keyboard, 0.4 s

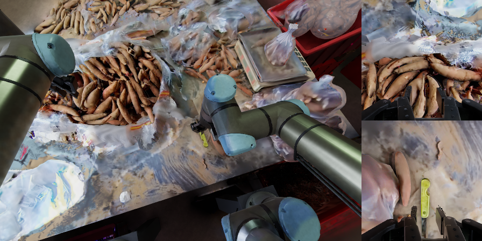R 95 657 238, 0 100 1, -96 0 -27, 31. L -405 506 323, 0 100 0, -100 0 6, 40. Camera 1536, -1 92 39, 100 1 0

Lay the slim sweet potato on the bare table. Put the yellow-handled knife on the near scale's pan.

R> a1 f5 s1 L> r1 w1 x1
